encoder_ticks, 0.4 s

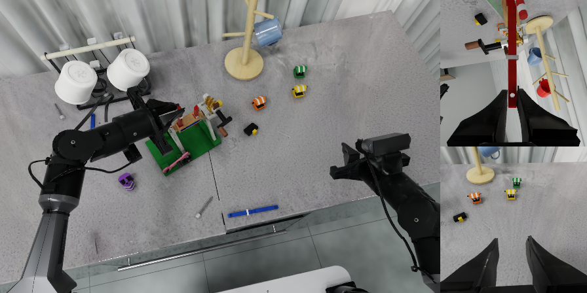R joints -18 62 -49 28 29 -31, 327 -337 178, 82 0 -57, 0 -100 0, 32. L joints -14 110 -104 -61 54 -96, 469 33 232, 43 -82 -38, 90 36 24, 10. Camera 141 -2 759, 39 -7 -92, -20 -98 -1
1839,2755,1486,2366,2372,1695,32,1884,3298,863,1349,2664,961,10

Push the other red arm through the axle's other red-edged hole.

1839,2755,1486,2366,2372,1695,33,1880,3287,897,1337,2643,997,0
